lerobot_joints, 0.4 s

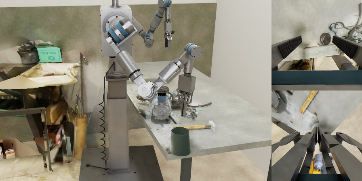R joints 127 -58 -91 -98 33 137 -39, 334 -457 155, -6 -5 -100, 70 -72 -1, 2. L joints -135 -80 107 -116 -42 149 -45, 411 399 323, 3 -3 -100, 2 -100 3, 93. Torso joints 113. Base. Camera -79 -1976 857, 9 93 -34, 100 -10 0
{"right_j1.pos": 127.4, "right_j2.pos": -58.1, "right_j3.pos": -91.4, "right_j4.pos": -97.8, "right_j5.pos": 33.2, "right_j6.pos": 136.7, "right_j7.pos": -39.3, "right_grip.pos": 2, "left_j1.pos": -134.5, "left_j2.pos": -80.1, "left_j3.pos": 107.4, "left_j4.pos": -115.5, "left_j5.pos": -42.1, "left_j6.pos": 148.7, "left_j7.pos": -45.5, "left_grip.pos": 99, "t1.pos": 113.4, "forward.pos": 0.0, "left.pos": 0.0, "turn_left.pos": 0.0}

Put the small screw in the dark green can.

{"right_j1.pos": 121.3, "right_j2.pos": -46.1, "right_j3.pos": -85.0, "right_j4.pos": -93.6, "right_j5.pos": 37.8, "right_j6.pos": 131.6, "right_j7.pos": -48.8, "right_grip.pos": 0, "left_j1.pos": -134.5, "left_j2.pos": -80.1, "left_j3.pos": 107.4, "left_j4.pos": -115.5, "left_j5.pos": -42.1, "left_j6.pos": 148.7, "left_j7.pos": -45.5, "left_grip.pos": 99, "t1.pos": 113.4, "forward.pos": 0.0, "left.pos": 0.0, "turn_left.pos": -0.1}
